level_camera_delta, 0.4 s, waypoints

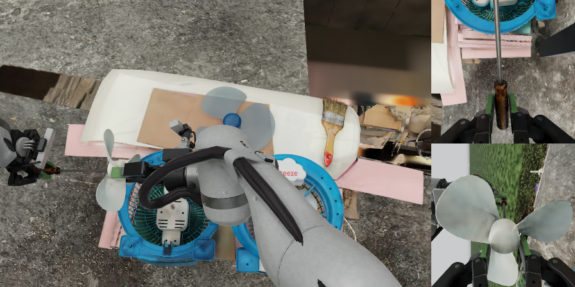R -203 918 323, -94 31 11, 32 94 10, 39. L -397 977 356, 30 95 -3, -12 0 -99, 19. Camera 1261, 0 92 40, 100 0 0

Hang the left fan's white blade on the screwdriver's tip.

R494502501500500500461 L500500500500500500481
